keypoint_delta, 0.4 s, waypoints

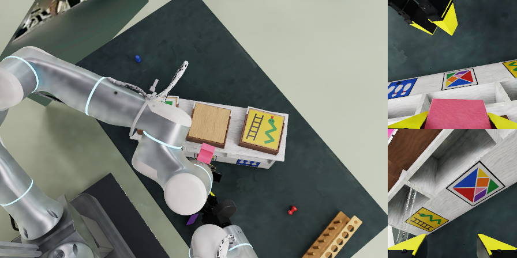R 29 1416 200, -33 45 83, 68 72 -12, 41. L 26 1283 267, 12 92 36, -94 -1 35, 41. Camera 1533, 0 96 29, 100 0 0

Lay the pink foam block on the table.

R387516544492478501482476512 L486480647534501493502499485
